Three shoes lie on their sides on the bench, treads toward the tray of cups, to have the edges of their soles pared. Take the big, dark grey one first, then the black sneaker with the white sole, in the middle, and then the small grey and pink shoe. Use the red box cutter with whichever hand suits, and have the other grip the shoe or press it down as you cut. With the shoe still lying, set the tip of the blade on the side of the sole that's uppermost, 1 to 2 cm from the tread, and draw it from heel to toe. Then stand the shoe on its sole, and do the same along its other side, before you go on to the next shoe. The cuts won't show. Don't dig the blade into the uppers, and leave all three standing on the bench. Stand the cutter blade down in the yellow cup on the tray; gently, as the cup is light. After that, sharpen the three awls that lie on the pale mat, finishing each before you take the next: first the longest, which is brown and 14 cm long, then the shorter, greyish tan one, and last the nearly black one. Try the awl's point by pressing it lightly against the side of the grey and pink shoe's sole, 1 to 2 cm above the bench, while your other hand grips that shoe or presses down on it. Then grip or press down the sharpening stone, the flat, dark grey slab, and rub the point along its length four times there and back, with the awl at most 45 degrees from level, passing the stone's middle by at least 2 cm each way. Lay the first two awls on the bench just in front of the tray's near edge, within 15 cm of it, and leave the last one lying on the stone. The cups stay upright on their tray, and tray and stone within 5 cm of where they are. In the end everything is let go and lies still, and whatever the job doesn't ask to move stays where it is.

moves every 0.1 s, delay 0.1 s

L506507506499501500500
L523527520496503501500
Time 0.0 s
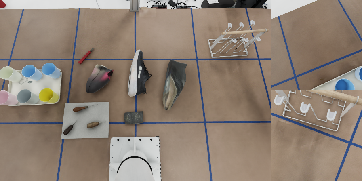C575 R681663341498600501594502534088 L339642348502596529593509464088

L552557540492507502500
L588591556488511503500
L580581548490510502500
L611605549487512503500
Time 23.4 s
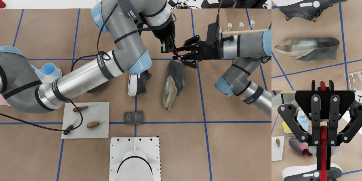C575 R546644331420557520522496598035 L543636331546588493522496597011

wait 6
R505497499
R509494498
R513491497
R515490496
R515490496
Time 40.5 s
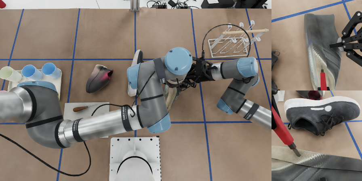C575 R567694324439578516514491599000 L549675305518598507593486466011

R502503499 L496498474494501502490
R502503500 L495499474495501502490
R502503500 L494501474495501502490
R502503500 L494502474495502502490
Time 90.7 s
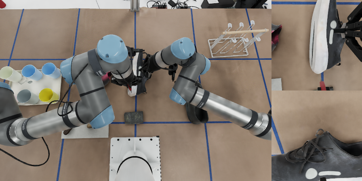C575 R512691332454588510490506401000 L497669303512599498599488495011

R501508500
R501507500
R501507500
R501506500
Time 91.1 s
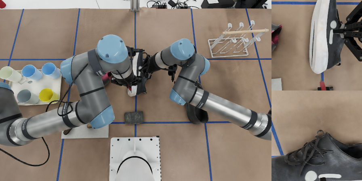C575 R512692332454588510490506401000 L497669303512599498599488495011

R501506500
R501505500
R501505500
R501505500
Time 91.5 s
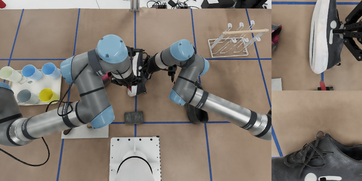C575 R512693332454588510490506401000 L497669303512599498599488495011

R501505500
R501505500
R501505500
R502505500
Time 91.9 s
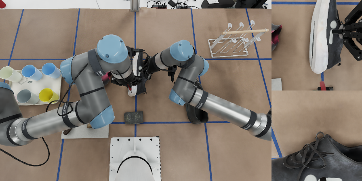C575 R512694332454588510490506401000 L497669303512599498599488495011

R502505500
R502505500
R502505500
R502505500
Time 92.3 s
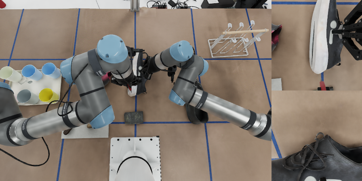C575 R512695332454588510490506401000 L497669303512599498599488495011

R503504500
R503504500
R503504500
R503504500
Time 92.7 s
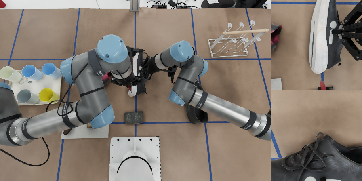C575 R512695332454588510490506401000 L497669303512599498599488495011

R503504500
R503504500
R503504500
R503504500
R503504500 L500506500
R503504500 L499512499
R503504500 L499518499500501499490
R503504500 L498522499
R503504500 L498521500
R503504500 L499517506
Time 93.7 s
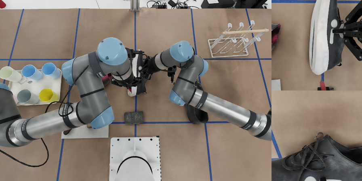C575 R512695332454588510490506401000 L497673302512599498599487495011

R503504500 L500512512
R503504500 L500509518
R503504500 L501506522
R503504500 L502504524
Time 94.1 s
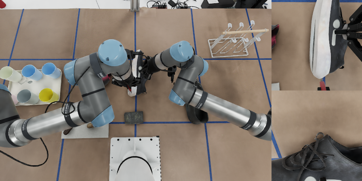C575 R512695332454588510490506401000 L497676304512599498599487495011

R503504500 L502502523
R503504500 L502500523499500500490
R503504500 L502498524498499500490
R503504500 L502497520
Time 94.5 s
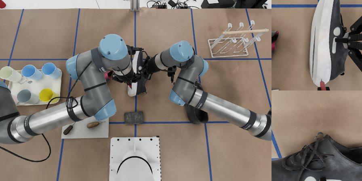C575 R512695332454588510490506401000 L497677310512599497599487495011

R503504500 L502496521
R503504500 L503496522498499501490
R503504500 L502497520
R503504500 L503497521498498501490
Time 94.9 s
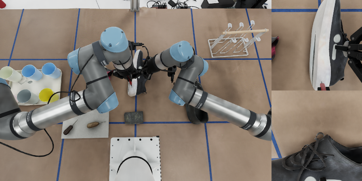C575 R512695332454588510490506401000 L498677315512599495599488496011

R503504500 L502498522
R503504500 L502498519
R503504500 L502498521
R503504500 L502498522
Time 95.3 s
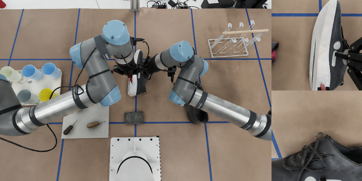C575 R512695332454588510490506401000 L498676319512599494599488497011

R503504500 L502498519500499500490
R503504500 L502498520
R503504500 L502498521501499500490
R503504500 L502497521502499500490
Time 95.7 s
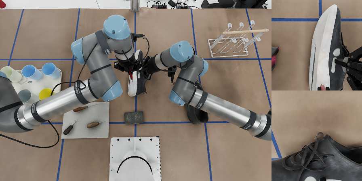C575 R512695332454588510490506401000 L499676324511599494599488498011

R503504500 L502497520503499500490
R503504500 L503497521504499500490
R503504500 L503497523504499500490
R503504500 L503497524505499500490
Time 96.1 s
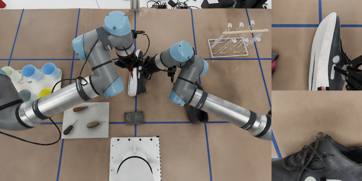C575 R512695332454588510490506401000 L499676328511599496599489498011

R503504500 L503496525505499500490
R503504500 L503496526505499500490
R503504500 L503496526504499500490
R503504500 L503496526504499500490
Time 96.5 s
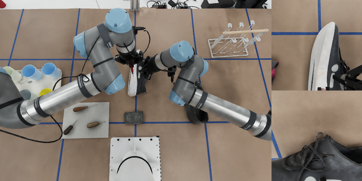C575 R512695332454588510490506401000 L500675334511599500599489499011

R503504500 L503496526504499500490
R503504500 L502496526504499500490
R503504500 L502496527504499500490
R503504500 L502496527504499500490
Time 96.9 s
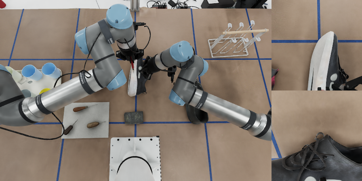C575 R512695332454588510490506401000 L500675339511599503599489499011

R503504500 L503496527504499500490
R503504500 L503496526504499500490
R503504500 L503496526504499501490
R503504500 L503496526504499501490
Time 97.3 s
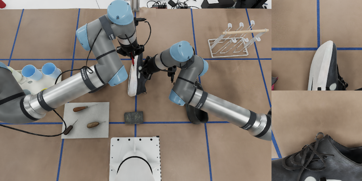C575 R512695332454588510490506401000 L501674345511599506599489500011

R503504500 L502496527504499501490
R503504500 L502496527503499501490
R503504500 L502496527503498500490
R503504500 L502497522
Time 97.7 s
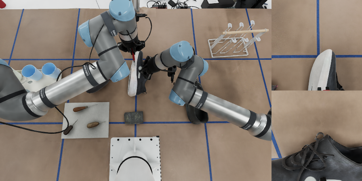C575 R512695332454588510490506401000 L502674350510599509599490500011

R503504500 L502497522501499500490
R503504500 L502498522500499501490
R503504500 L502498519
R503504500 L502498519499499501490
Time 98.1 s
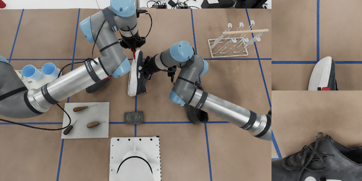C575 R512695332454588510490506401000 L502674355510599510599490501011

R503504500 L502499519
R503504500 L502500520498498501490
R503504500 L502500522497498501490
R503504500 L502500520497498501490
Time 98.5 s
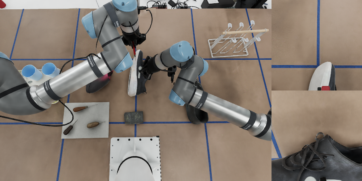C575 R512695332454588510490506401000 L502674359509599508600491502011

R503504500 L502501521497498501490
R503504500 L503502522497499501490
R503504500 L502502521497499501490
R503504500 L502503522496499501490
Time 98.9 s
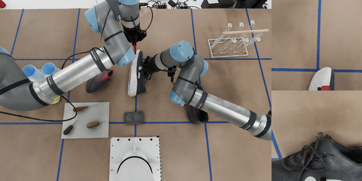C575 R512695332454588510490506401000 L503674364508600506600492504011

R503504500 L502503523495498501490
R503504500 L501503521495498501490
R503504500 L501504522494498501490
R503504500 L501506522494498501490
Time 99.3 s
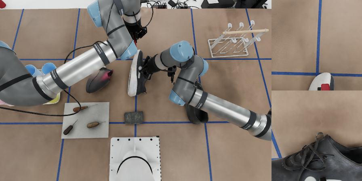C575 R512695332454588510490506401000 L504676369507600502600493505011

R503504500 L501506522494498502490
R503504500 L501508522493498502490
R503504500 L501509522493498502490
R503504500 L501509521493498502490
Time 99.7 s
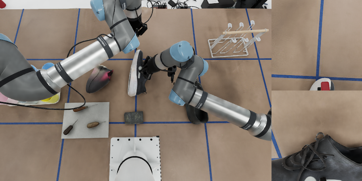C575 R512695332454588510490506401000 L504678373506600497600494507011

R503504500 L502509520495498501490
R503504500 L502508520497499501490
R503504500 L503498517
R503504500 L503489515
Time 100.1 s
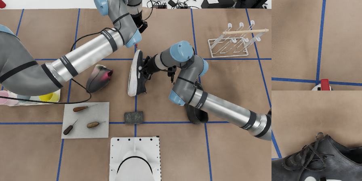C575 R512695332454588510490506401000 L504680378505600492600496509011

R503504500 L496472510
R503504500 L490458507
R503504500 L477453505507499496490
R503504500 L466452504515499493490
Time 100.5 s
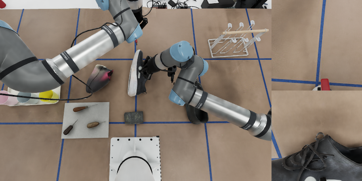C575 R512695332454588510490506401000 L504675381505600492600496509011

R503504500 L455456503522498490490
R503504500 L449457503527497489490
R503503500 L447457503530497487490
R503503500 L446456502531497487490
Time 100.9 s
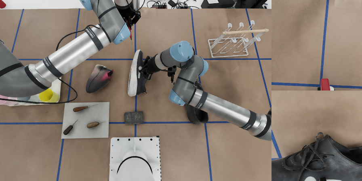C575 R512695332454588510490506401000 L493664382513599510599487509011

R503504500 L446456502532497487490
R503504500 L446455502532497486490
R503504500 L446455502532497486490
R503504500 L446455502532497486490
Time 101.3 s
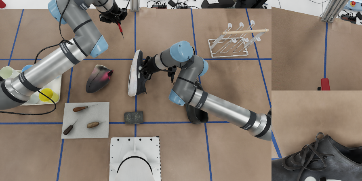C575 R512695332454588510490506401000 L482656382521592533597475506011

R503504500 L458465502524498490490
R503504500 L471475501517498493490
R503504500 L483485500509499496490
R503503500 L492492500505499498490
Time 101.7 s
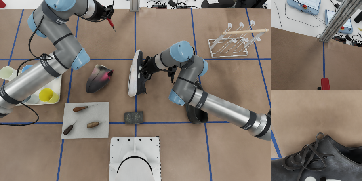C575 R512695332454588510490506401000 L472647383528581552594466502011

R503503500 L496496500
R503504500 L498498500
R503504500
R503504500
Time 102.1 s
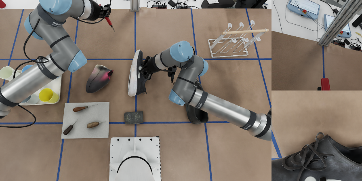C575 R512695332454588510490506401000 L470645383529578555593465501011

R503503500
R503504500
R503504500
R503497500
R503489500
R507472515497501492540
R511456531495500484540
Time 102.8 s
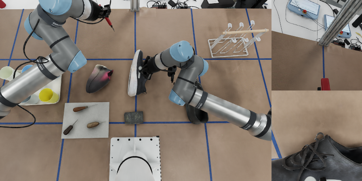C575 R512695332455589510490506401000 L470646382529578555593465501011

R509458531487521487540
R507467525479542492540
R505479515474563498540
R503488508471577502540
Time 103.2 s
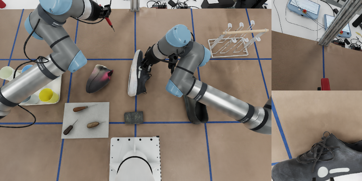C575 R514686338465593507476498403034 L470646382529579555594465501011

R501493504470584505540
R501496503469588506540
R500491502476568505540
R500486501483549504527
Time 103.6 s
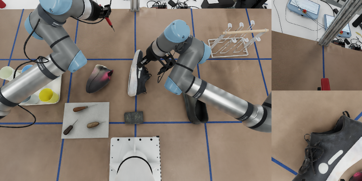C575 R515684339467594506424478439069 L470646382529579555594465501011

R500486501489531502512
R500488501494517501508
R500492501497508501500
R500495501499504500500
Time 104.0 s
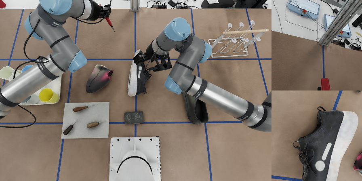C575 R515682339467594506409471469088 L470646382529579555594465501011

R500496501
R500497502
R500498502
R501499502
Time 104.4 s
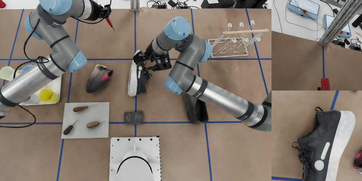C575 R514681339468594506409471472088 L470646383529578555594465501011

hold
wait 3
R498508509497506497500
R493522529491521489500
R490533546486536482500
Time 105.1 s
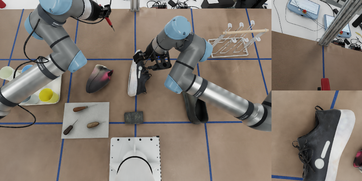C575 R514681340468595507408471473088 L470646382529578555594465501011

R489532549485540479500
R492524538488533483500
R495515524492522488500
R498507513496512493500
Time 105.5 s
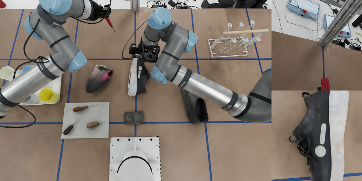C575 R512689352485599502401485506088 L470646382529578555594465501011

R499504506498506497500
R500502503499503499500
hold
hold
